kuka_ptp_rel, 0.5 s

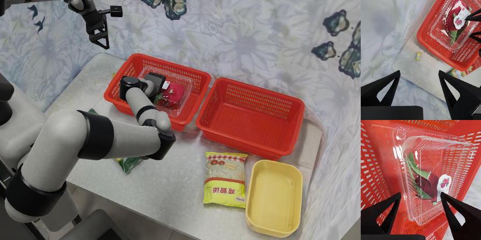R joints -45 1 -76 -77 -28 46 -40, 493 131 90, 44 19 -88, 81 35 48, 89. L joints -73 54 -79 -63 54 35 -43, 487 395 203, 23 -21 -95, -54 -84 5, 89. Camera -68 -577 1101, 43 44 -79, 72 -69 0

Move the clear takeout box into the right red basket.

R: PTP_REL {A1 2.06, A2 -0.17, A3 0.32, A4 0.99, A5 -1.79, A6 -0.82, A7 4.66}
R: GRIP(90.0)
